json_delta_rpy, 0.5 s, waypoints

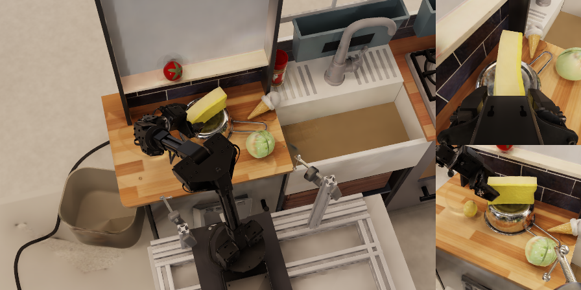R 305 38 92, 38 -65 -66, -86 -51 1, 48. Camera -360 126 1360, 42 -9 -90, -22 -98 0

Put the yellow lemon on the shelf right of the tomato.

{"arm": {"position": {"x": -20.6, "y": 34.2, "z": 10.6}, "rotation": {"roll": 6.3, "pitch": 4.8, "yaw": 12.5}, "grip": 0.99}}
